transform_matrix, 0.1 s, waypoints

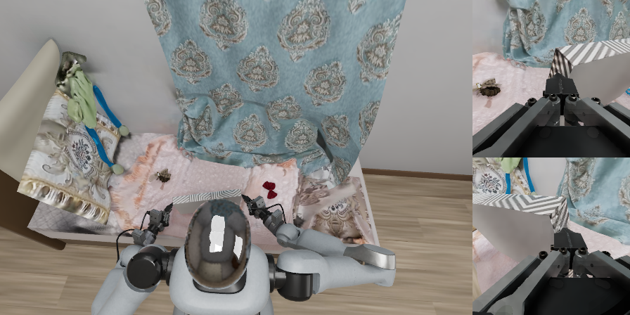R 404 -57 232, 68 70 -22, 68 -72 -14, 0. L 333 279 234, 92 -34 -21, -32 -94 13, 0. Camera -117 -31 1390, 54 1 -84, 6 -100 3
right matrix: 0.253 0.684 0.684 0.404 0.055 -0.716 0.696 -0.057 0.966 -0.139 -0.219 0.232; gripper: 0.000
left matrix: 0.239 -0.320 0.917 0.333 0.049 -0.939 -0.340 0.279 0.970 0.126 -0.209 0.234; gripper: 0.000

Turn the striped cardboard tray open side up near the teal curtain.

right matrix: 0.235 0.681 0.693 0.418 0.045 -0.720 0.692 -0.053 0.971 -0.131 -0.200 0.234
left matrix: 0.228 -0.363 0.904 0.360 0.048 -0.923 -0.382 0.273 0.973 0.131 -0.193 0.235
